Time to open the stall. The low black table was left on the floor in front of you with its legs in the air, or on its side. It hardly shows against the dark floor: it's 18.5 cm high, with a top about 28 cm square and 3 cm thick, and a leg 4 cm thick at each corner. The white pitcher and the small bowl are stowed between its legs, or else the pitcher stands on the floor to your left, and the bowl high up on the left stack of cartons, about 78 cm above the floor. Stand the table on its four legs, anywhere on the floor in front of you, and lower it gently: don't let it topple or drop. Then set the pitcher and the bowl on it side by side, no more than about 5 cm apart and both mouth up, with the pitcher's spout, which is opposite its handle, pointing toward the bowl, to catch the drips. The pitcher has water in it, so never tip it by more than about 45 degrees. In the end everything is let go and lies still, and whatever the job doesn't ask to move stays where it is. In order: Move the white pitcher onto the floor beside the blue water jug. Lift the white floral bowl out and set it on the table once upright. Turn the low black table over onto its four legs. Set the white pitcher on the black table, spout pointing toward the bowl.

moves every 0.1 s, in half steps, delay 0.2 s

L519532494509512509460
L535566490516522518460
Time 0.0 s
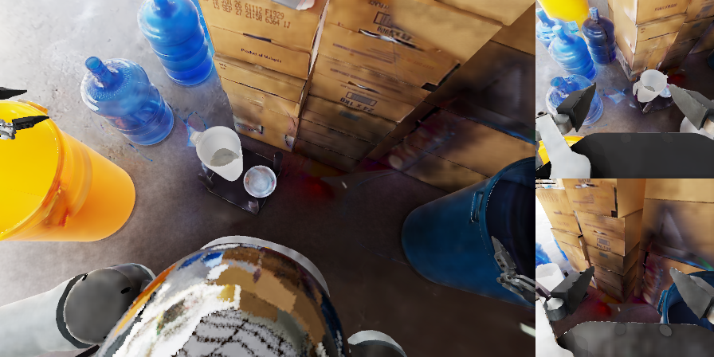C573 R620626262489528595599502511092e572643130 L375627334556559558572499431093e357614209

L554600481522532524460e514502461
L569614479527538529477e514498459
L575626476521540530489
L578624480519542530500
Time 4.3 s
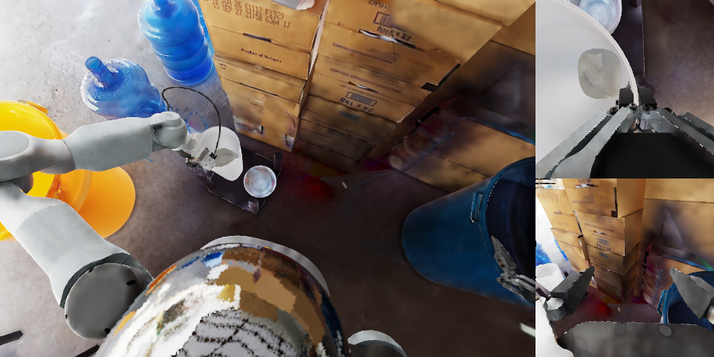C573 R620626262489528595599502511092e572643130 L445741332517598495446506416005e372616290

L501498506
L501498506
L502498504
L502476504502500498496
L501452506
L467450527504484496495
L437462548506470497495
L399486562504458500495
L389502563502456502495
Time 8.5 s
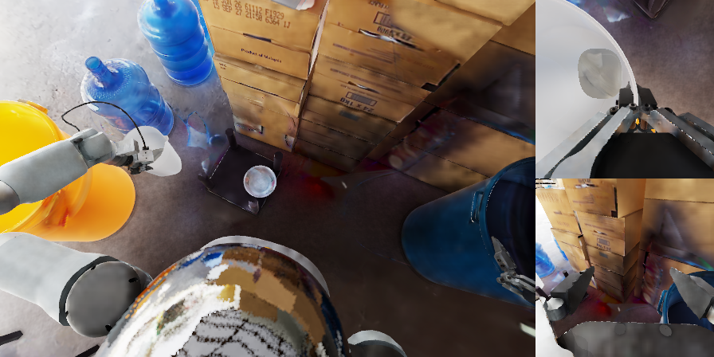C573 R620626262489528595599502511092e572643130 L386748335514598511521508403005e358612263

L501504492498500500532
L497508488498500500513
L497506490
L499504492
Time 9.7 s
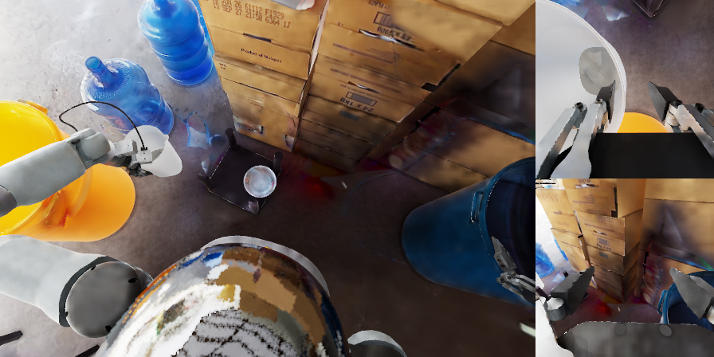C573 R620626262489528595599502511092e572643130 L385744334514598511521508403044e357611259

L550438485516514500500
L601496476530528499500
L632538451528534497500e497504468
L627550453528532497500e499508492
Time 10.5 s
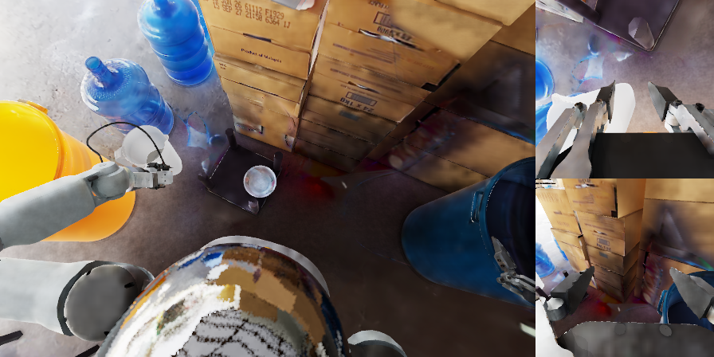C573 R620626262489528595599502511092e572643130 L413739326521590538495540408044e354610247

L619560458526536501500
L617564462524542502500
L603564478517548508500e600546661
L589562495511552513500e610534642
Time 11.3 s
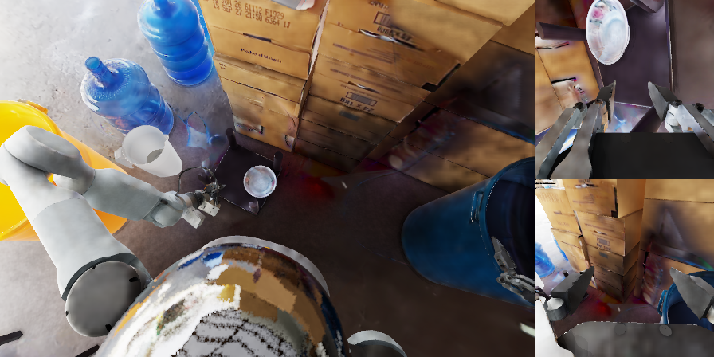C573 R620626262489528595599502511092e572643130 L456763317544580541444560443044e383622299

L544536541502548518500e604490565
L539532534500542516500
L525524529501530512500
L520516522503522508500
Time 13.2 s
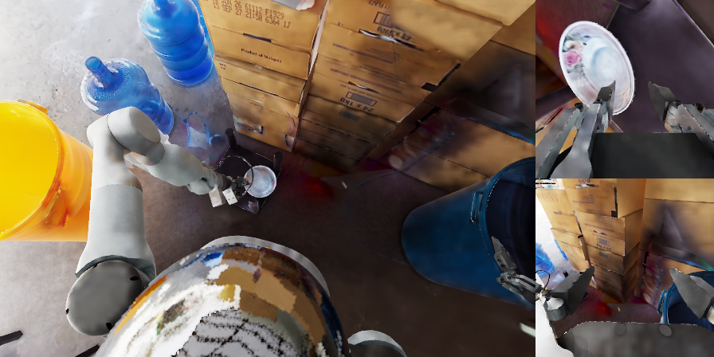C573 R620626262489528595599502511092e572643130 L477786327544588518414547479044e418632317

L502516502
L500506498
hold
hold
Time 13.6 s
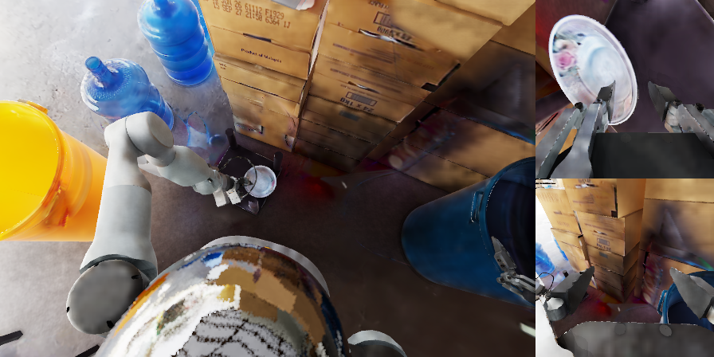C573 R620626262489528595599502511092e572643130 L479790328544588518414547480044e424636317

hold
R500500500500500500485 L502500498500500500460
R500500500500500500485 L500500498500500500460
R500500500500500500489 L500500498500500500467
L500500500500500500487
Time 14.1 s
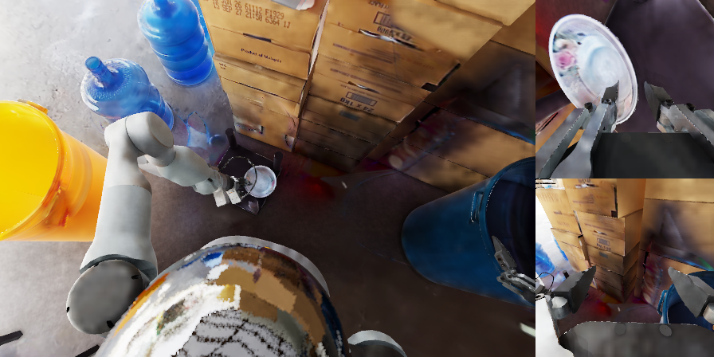C573 R620626262489528595599502511085e572643130 L480790328544588518414547480023e424636317

L500500500500500500492
L500500500500500500492
L500500500500500500492
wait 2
R482528516497500506500
R466556533495502512500
R441584548492502519500e486474484 L500476500
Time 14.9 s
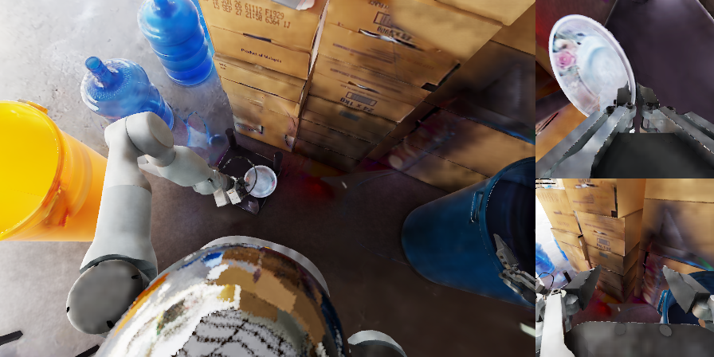C573 R620627263489528595599502510078e572642130 L480790328544588519414547480009e424635317

R430598557492500523500e492460481 L500452498e505450515
R424612559487500525500 L474416515500486500492e473420511
R425608561487500525500 L451394525500474500492
R421602562490500523500e540472506 L428390531500464500492
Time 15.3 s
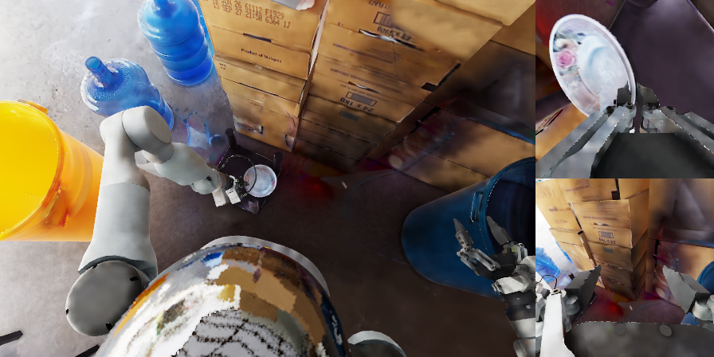C573 R610644273488532594598516507078e571639128 L479784328543588519414547478009e422629318

R423602562492500523500e553464511 L425394528500460500492
R422612556487500525500 L422394532500460500492
R424608557489500525500 L424392534500462498492
R423602561492500523500 L426390537500462498492e393422429
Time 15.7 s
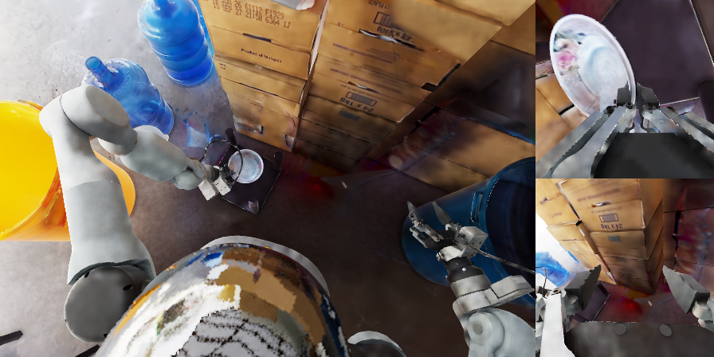C573 R595668287484537591594534502078e581637132 L461760337535588531424546454009e403608313

R428606559489500525500e578518560 L424392534500462500492e394430415
R428606559490498521500e579522570 L428390537500464498492
R432610557490498517500 L428390539500466498492
R430608557495494514500 L427390541502468498492
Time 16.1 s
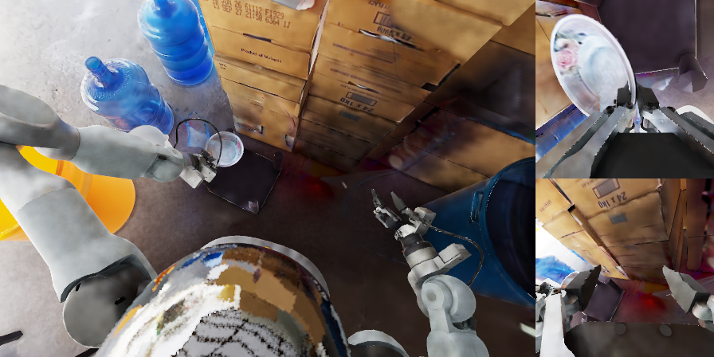C573 R583686298480539590588547499078e592641141 L446741343526589539438546437009e386594300

R430608555497490510500 L428390539502470498492
R432610555500486502500 L428388539502474498492e439470393
R432608557502482498500 L427388541502476498492e454466401
R432606557505478494500 L429388541502480498492
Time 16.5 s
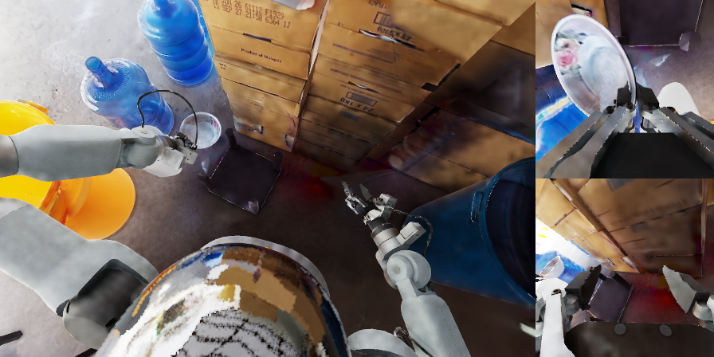C573 R568708310472540587584554503078e601652158 L430719350516589543454546424009e372583281

R434608556507476489500 L427384543504484498492
R434610556510474483500 L421382546504486500492
R432610553512470481500 L417386544502486502492
R432610553514466477500 L425396541504486502492
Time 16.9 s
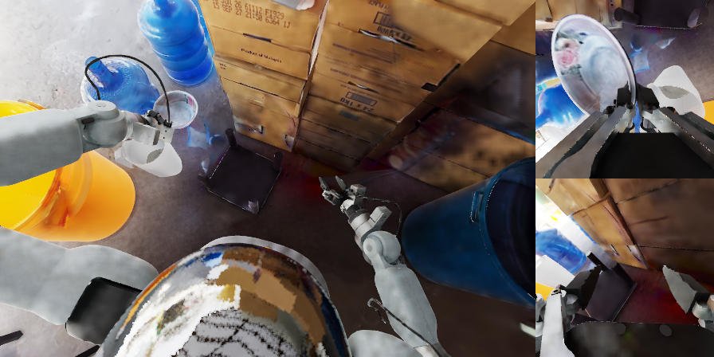C573 R553729321460538583586547520078e598670174 L416696357512588545465546418009e368573265

R434612552515464471500e461558605 L434406535504488500492
R432612551517462470500e454552612 L451432525502492500492
R434610554517462472500 L462448522502494500492
R443602546515466473500 L483474510
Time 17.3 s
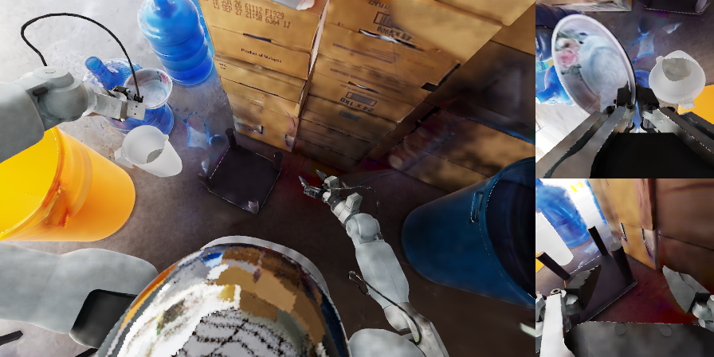C573 R538749332445537575584526548078e591682194 L403677364507588546472547416009e371563257

R452592541513470475500 L491488507
R465572529508478481500 L498496502
R478552522505484486500 L498496502
R493528509503492492500 L498496502
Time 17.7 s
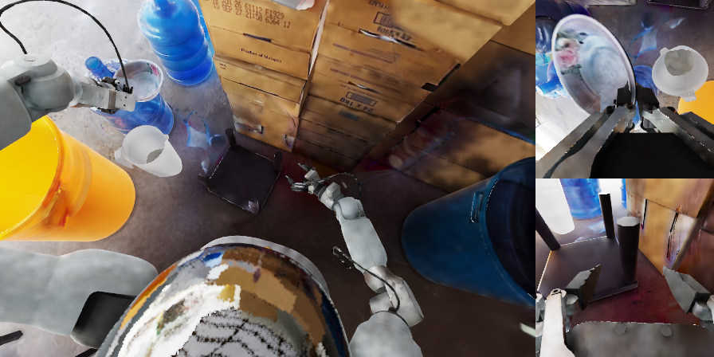C573 R525767341435539565572504569078e582688216 L399673366507588547473547416009e372561255

R500512502 L498496502
R500504498
hold
hold
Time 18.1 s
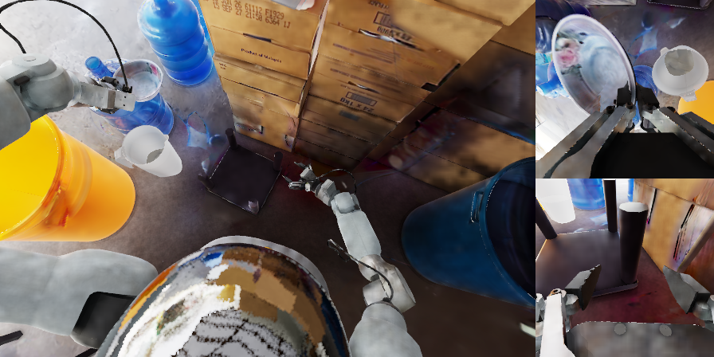C573 R523772343433541562568500573078e578688225 L399672366507588547473547416009e371561255

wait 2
R487512513
R473520525
R458528538
R455534546500502502500
R459536542
R466534535
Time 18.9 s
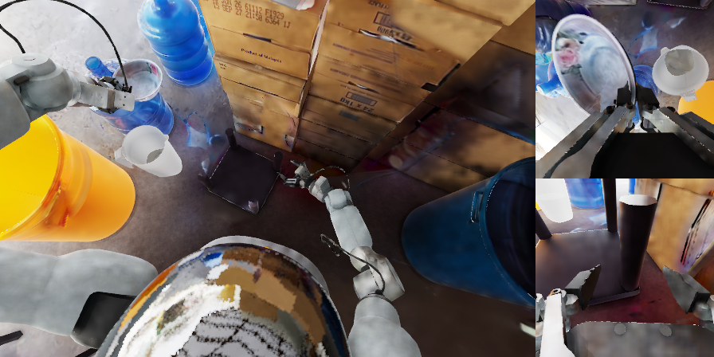C573 R517776349433540563568500573078e572689231 L399672366507588547473547416009e371561255

R479528526
R484520518
R495512508e486494519
R500506502
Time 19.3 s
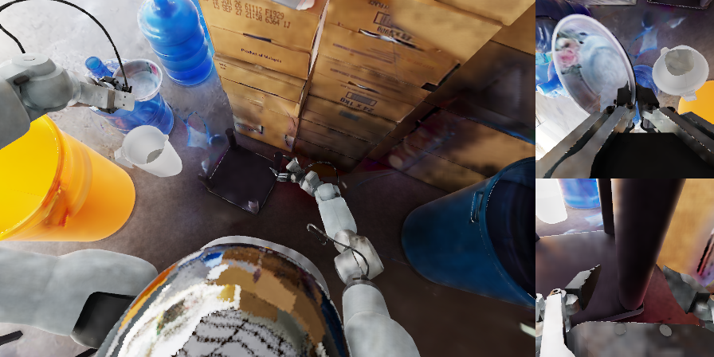C573 R509782355433540563569500573078e561687244 L399672366507588547473547416009e371561255

hold
Re505502494
R500496502e505502494
R500496502e507502493
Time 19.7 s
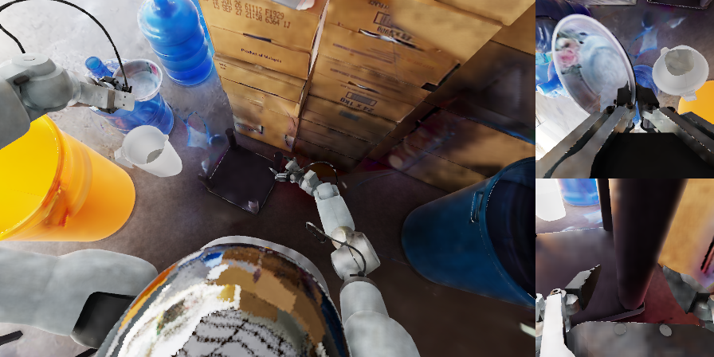C573 R509783356434541563569500573078e559687246 L399672366507588547473547416009e371561255

hold
hold
hold
hold
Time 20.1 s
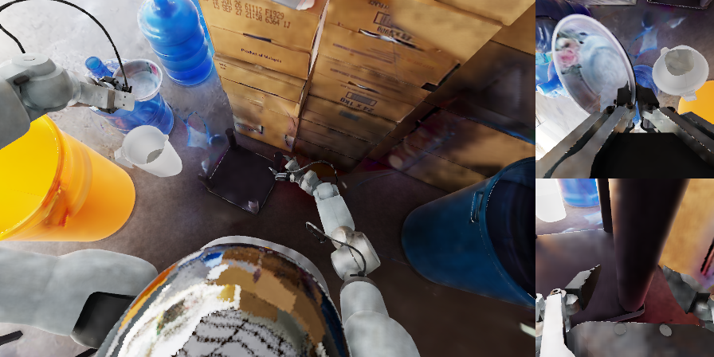C573 R509783356433540563569500573078e559687246 L399672366507588547473547416009e371561255

R500500500500502500460
R500500500500502500460
R498500498500500500460
R500500500500500500460
R498500500500500500462
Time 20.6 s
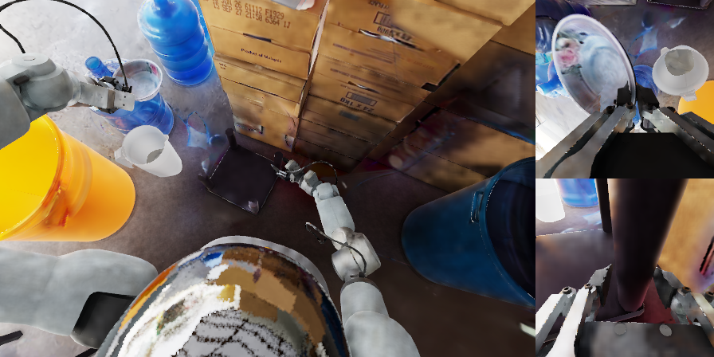C573 R509783356434540563569500572044e560687246 L399672366507588547473547416009e371561255

R498502500500500500463
R498500500500500500463
R498502500498500500463
R498500500
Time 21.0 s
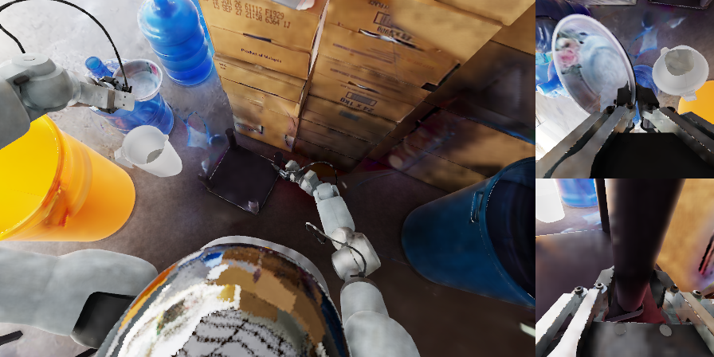C573 R509783356434540564570500572038e560687246 L399672366507588547473547416009e371561255

hold
hold
hold
hold
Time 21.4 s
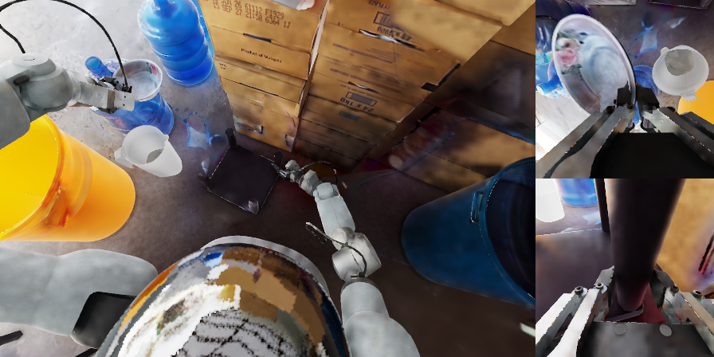C573 R509783356434541563569500572038e561687244 L399672366507588547473547416009e371561255

hold
R492482499505498494490
R486462499509496489490
R472430499518492484490
R462412500522490480490
R452400499528486481490
R446398500530484481490
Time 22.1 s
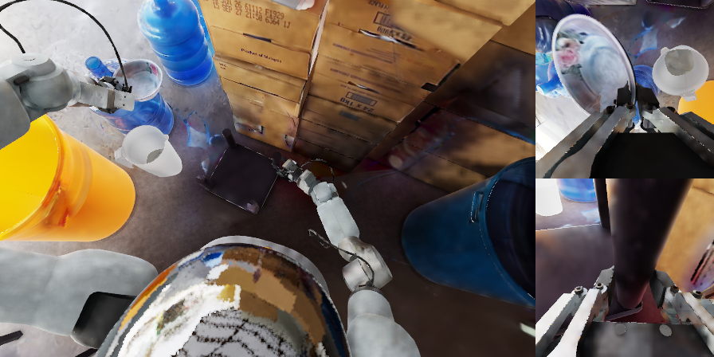C573 R508776356438544565568489572038e568689236 L399672366507588547473547416009e371561255

R442406496530480483490
R438410494532478485490
R441418490534478485490
R443422486535476488490
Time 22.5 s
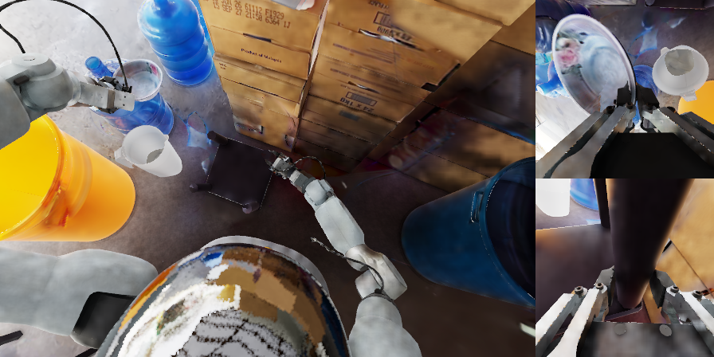C573 R499759356437540567557465575038e576688230 L399672366507588547473547416009e371561255

R446432478535474490490
R450438475535476490490
R455448467535476492490
R459452464535476492490
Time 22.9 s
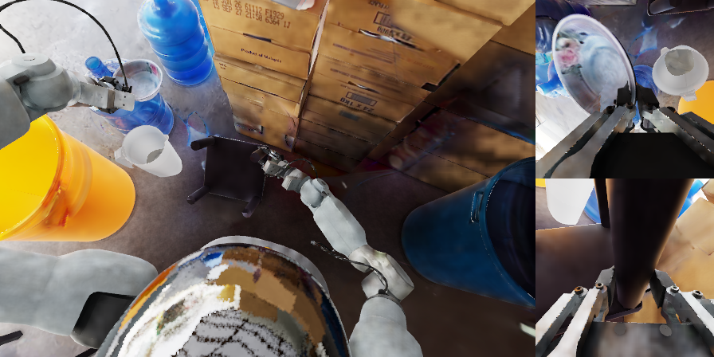C573 R489745353430530565541442571038e579686229 L399672366507588547473547416009e371561255

R464460456533476493490
R469466453535476494490
R475474447535476494490
R480480442535478496490
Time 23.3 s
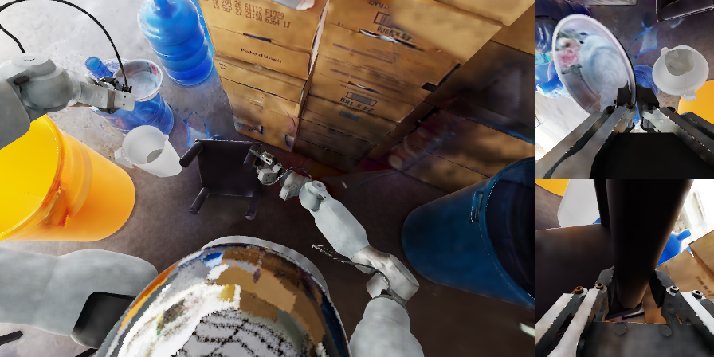C573 R481736345422518559526423558038e582685229 L399672366507588547473547416009e371561255

R486488436537480496490
R493494433534482497490
R499504430534482497490
R504510426534484499490
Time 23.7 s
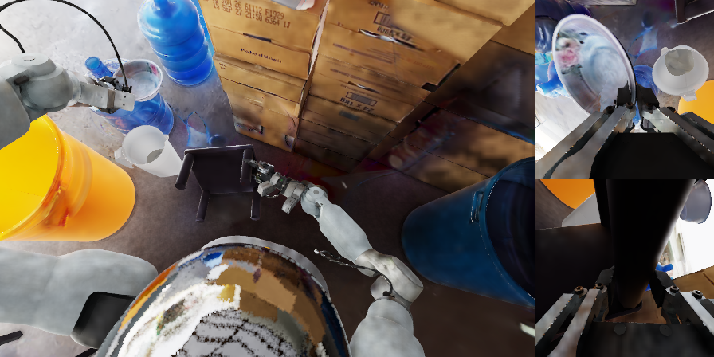C573 R477730334414505550516409538038e584684227 L399672366507588547473547416009e371561255

R509518429530488501490
R513522429528492501490e512492501
R512524439524494500490e512492505
R509524447520494498490
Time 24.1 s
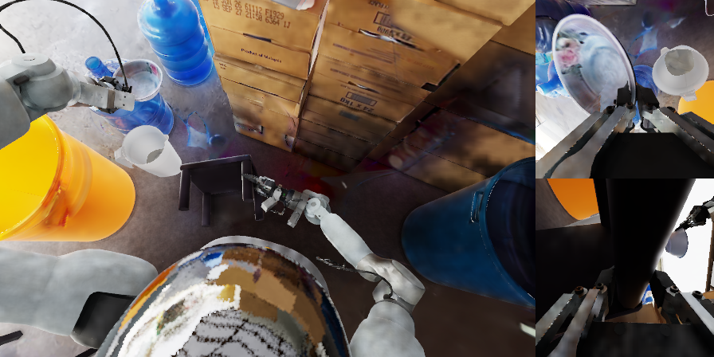C573 R477731319409493542515402515038e585684225 L399672366507588547473547416009e371561255

R508520465514496497490
R506518477508498499490
R505514488
R502510496
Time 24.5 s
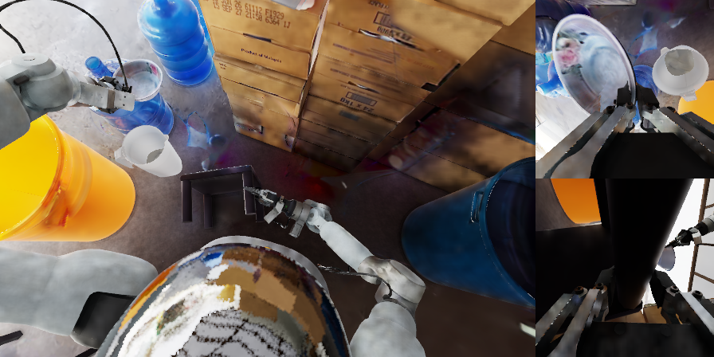C573 R478733310408486537516401502038e586684225 L399672366507588547473547416009e371561255

R502510498
R502510498
R502508498
R502508498
R502508498
R502508498
R500508498
R500508498
R502508498
R502508498
R502508498
R506512499500500500490
R512516499500500502490
R516520500500500504490
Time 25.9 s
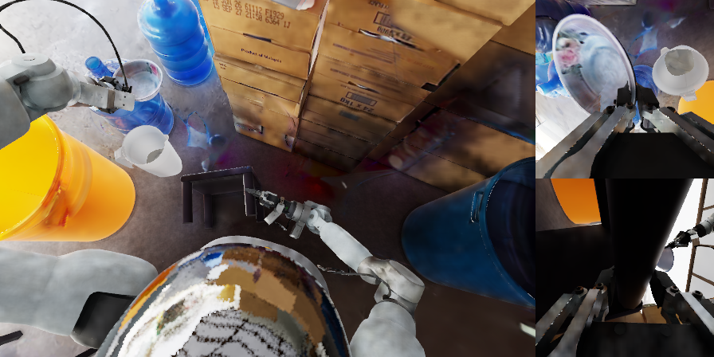C573 R479734309408485537516401501038e586684225 L399672366507588547473547416009e371561255

R518520502500500504490
R514518501
R510516501498500502490
R506512501
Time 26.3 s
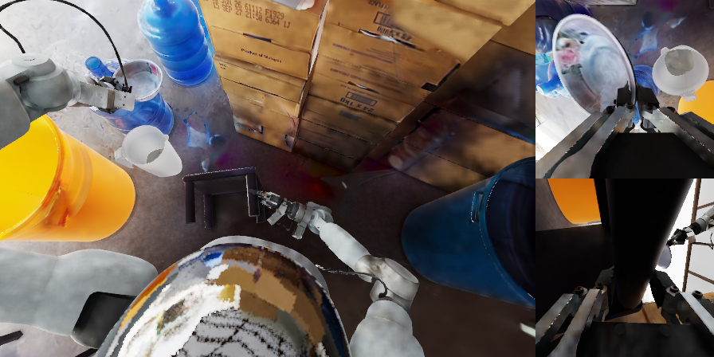C573 R482736309409482537520402501038e583685227 L399672366507588547473547416009e371561255

R502508500e503496512
R500506498e505494511
R500506498
R500506498
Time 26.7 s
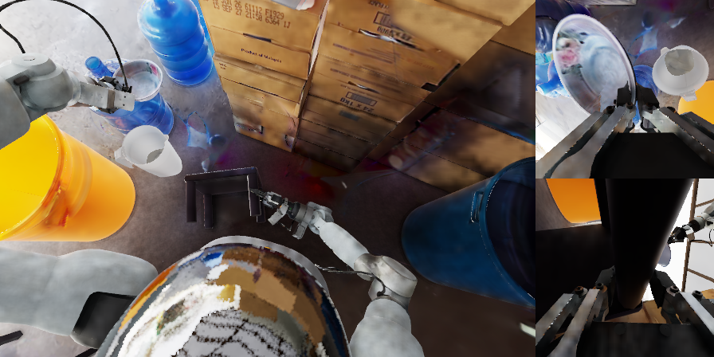C573 R483737309410481538522402501038e583685228 L399672366507588547473547416009e371561255

R502506498
R502506498
R500506498
R500506498
R502506498
R502506498
R500506498
R500506498
R502506498500498498540
R502506498500498498540
R502502500500500500536
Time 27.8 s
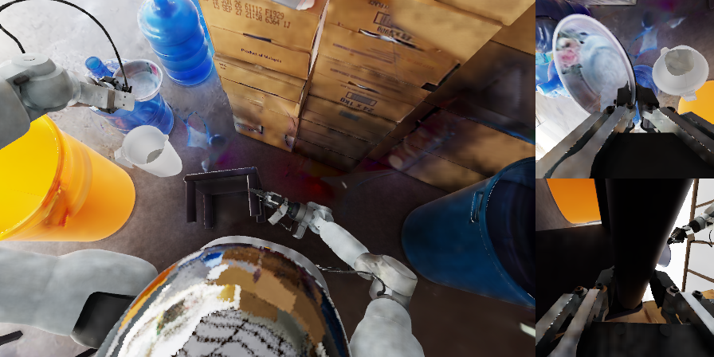C573 R483737309409481537521402501039e583685229 L399672366507588547473547416009e371561255

R500490504502500502518
R502494504500500502505
R502496504
hold
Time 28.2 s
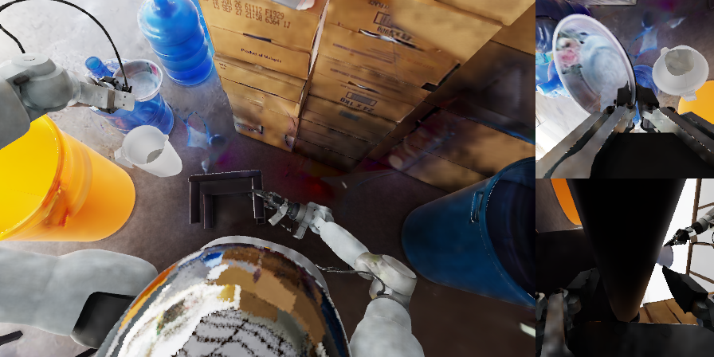C573 R483738309409482537520402502077e583685229 L399672366507588547473547416009e371561255

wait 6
R529506487
R559512476
R592524465493502493500
R605522460485504490500
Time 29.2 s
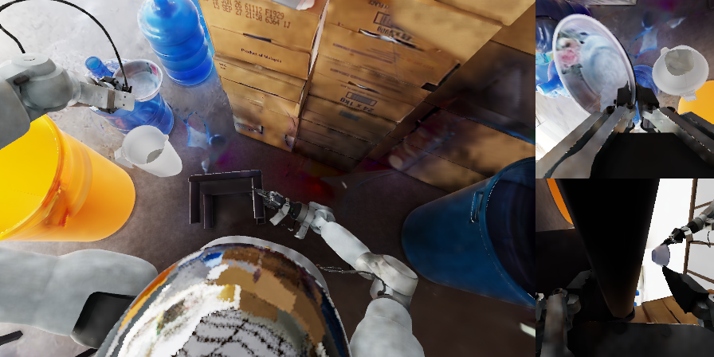C573 R486737308409480537522402501077e585684228 L399672366507588547473547416009e371561255

R578502482467506487500
R544484504453510483500
R521458512451510485500
R515456508451508485500e573424471
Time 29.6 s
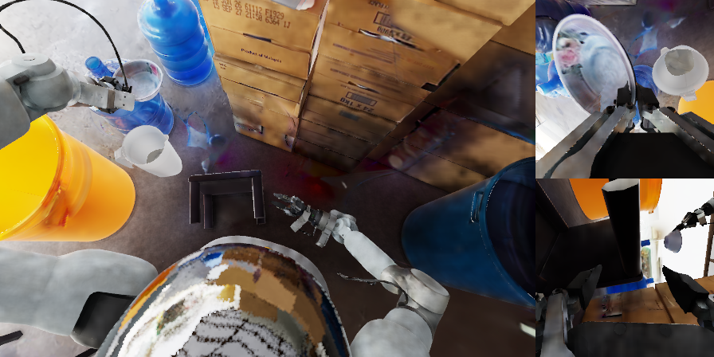C573 R505742305410498544512403520077e599676219 L399672366507588547473547416009e371561255

R513458507451506485500e564424488
R511462509451506483500
R505464511452506481500
R501464514452506481500
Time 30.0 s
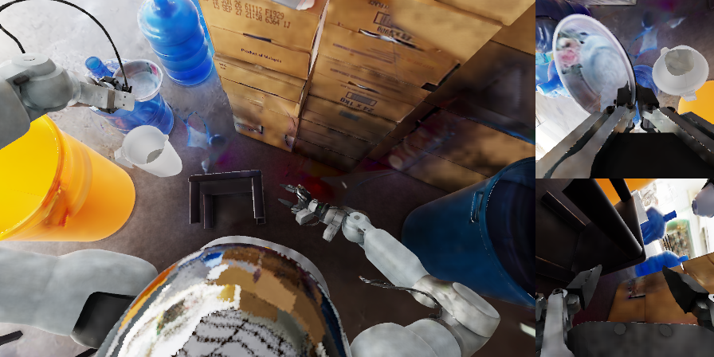C573 R511737309416527547504417555077e612662213 L399672366507588547473547416009e371561255

R482464520452506481500
R469468525450504481500
R436466532451502483500
R420470540452502481500e444534615
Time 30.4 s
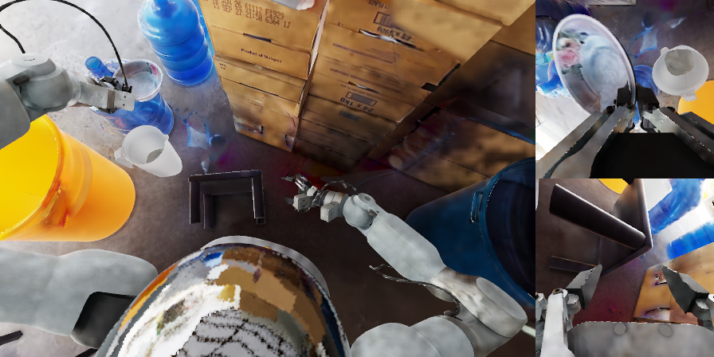C573 R511733312425556536498444583077e616654220 L399672366507588547473547416009e371561255

R389476541455498483500e414544632
R375480547461498488500
R385488543465498488500
R402494536469498489500
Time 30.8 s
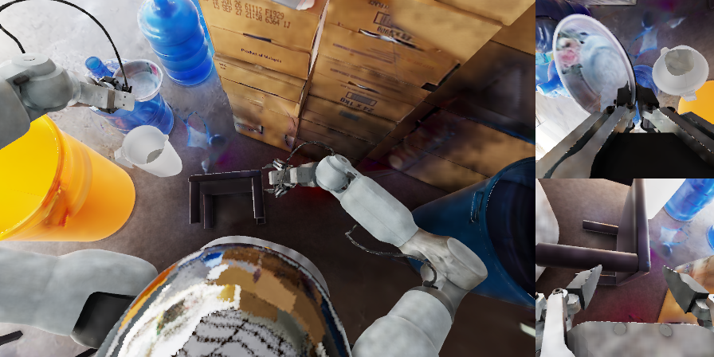C573 R493728319434574513494478597077e604659243 L399672366507588547473547416009e371561255

R431500527479500492500
R452504521485500492500
R481508508490500495500
R496504504
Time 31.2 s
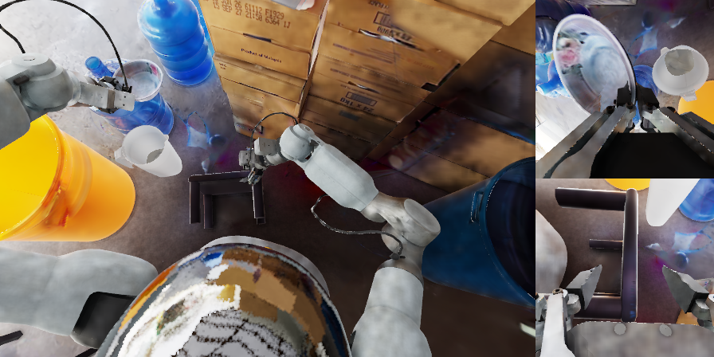C573 R474726325438579497491497600077e585660264 L399672366507588547473547416009e371561255

R506506499
R504504496
R502504496
R502504496
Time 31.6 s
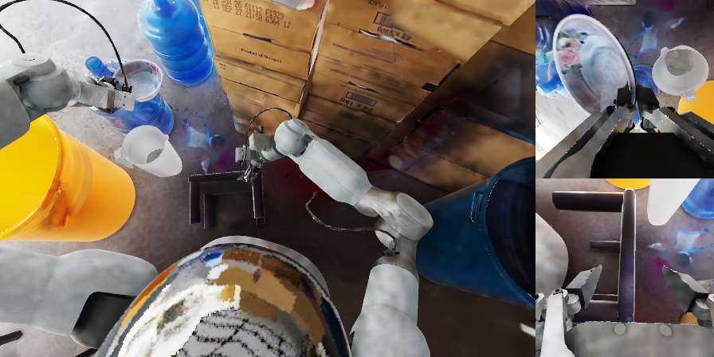C573 R472726326439579495492500600077e582659267 L399672366507588547473547416009e371561255

R500502496
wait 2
R486522497500502500491
R472540495500502500491
R459564492498502500493
R452572495500504500500
R455572491
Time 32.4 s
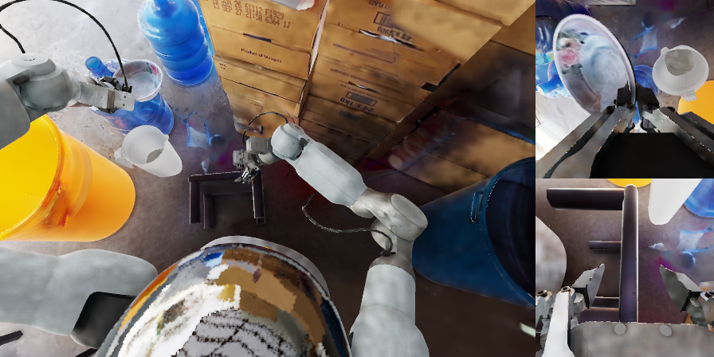C573 R468732326439579496492500600070e579662266 L399672366507588547473547416009e371561255

R459564492498502500500
R472546497
R482534498500504500500
R492518501
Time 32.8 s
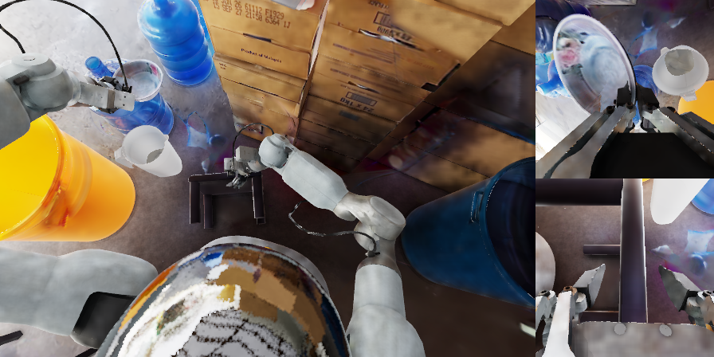C573 R459745324439579496494500600069e571667266 L399672366507588547473547416009e371561255

R496508500
R500500504
hold
hold
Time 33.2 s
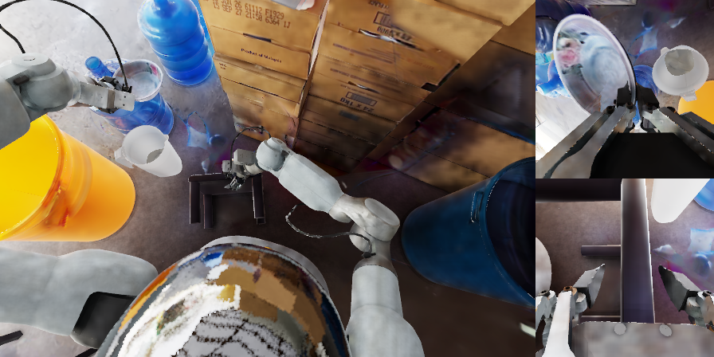C573 R458748324439579497496501600069e568669265 L399672366507588547473547416009e371561255

hold
R500500502500500500460
R500500502500500500460
R500500502500500500460
R500498502500500500460
R498498500500500500470
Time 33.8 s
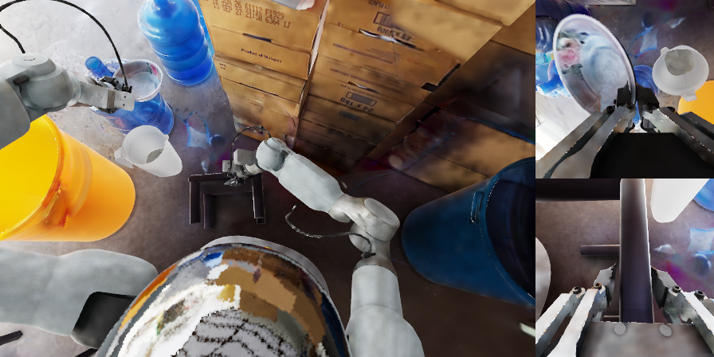C573 R458748324439579497496500600035e568669265 L399672366507588547473547416009e371561255

R498500500500500500470
R498500500500500500470
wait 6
R500480500
R500462502502498500490
R495430506518496504490
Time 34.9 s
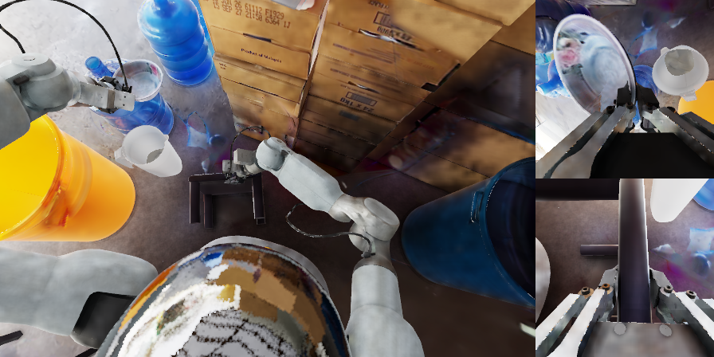C573 R458748324439579497496501600031e569669265 L399672366507588547473547416009e371561255

R491408511534496505490
R489404507541494508490
R488408501543492508490
R494424495541492508490
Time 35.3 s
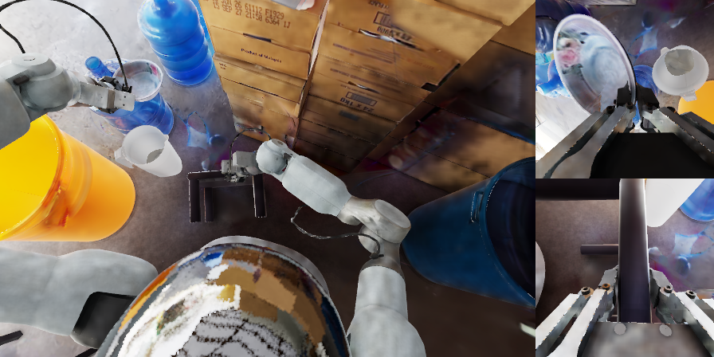C573 R459738325439579508495486599031e575668263 L399672366507588547473547416009e371561255

R499438488541490508490
R506454483541488508490
R510464481539488508490
R516474480539490510490
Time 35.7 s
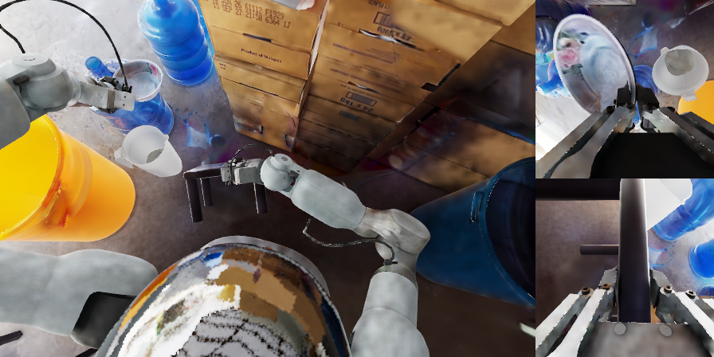C573 R460726325435571528491457590031e585667257 L399672366507588547473547416009e371561255

R522482478541490510490
R529494473539488510490
R533500471539486510490
R541510472539488510490
